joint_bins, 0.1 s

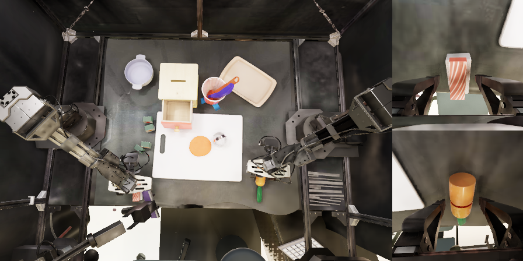R joints 32 -6 52 17 37 116, -180 -268 23, -22 2 -98, -10 -99 1, 57. L joints -40 8 34 -12 42 -125, -251 220 23, -19 -1 -98, 7 -100 -1, 58. Camera -201 -18 1019, 20 1 -98, 3 -100 -1

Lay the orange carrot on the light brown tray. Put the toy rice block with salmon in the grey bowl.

128 128 128 128 128 128 255 128 128 129 128 127 128 255
